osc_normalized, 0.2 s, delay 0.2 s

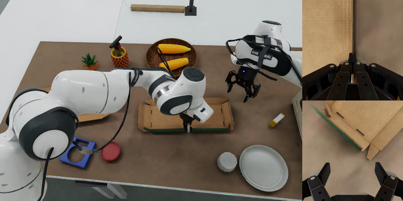R 580 -267 57, -36 14 -92, 68 72 -15, 84. L 416 -42 38, -9 0 -100, -99 -7 9, 3. Camera -4 16 949, 52 10 -85, 10 -99 -6

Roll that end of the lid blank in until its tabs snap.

[0.007, 0.005, -0.041, 0.033, -0.002, 0.009, -0.91, 0.000, 0.000, 0.000, 0.000, 0.000, 0.000, 1.00]
